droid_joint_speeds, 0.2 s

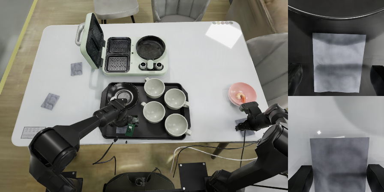R joints -42 105 -55 8 41 -59, 247 -487 14, 8 2 -100, 22 -98 0, 60. L joints -38 105 -60 3 46 -38, 265 97 30, 7 1 -100, -3 -100 -2, 78. Camera 7 -13 856, 44 1 -90, -1 -100 -1

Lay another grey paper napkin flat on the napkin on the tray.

[0.00, -0.14, -0.08, -0.03, 0.22, 0.03, 0.32, 0.43, -0.33, 0.01, -0.03, 0.25, 0.59, 0.06]
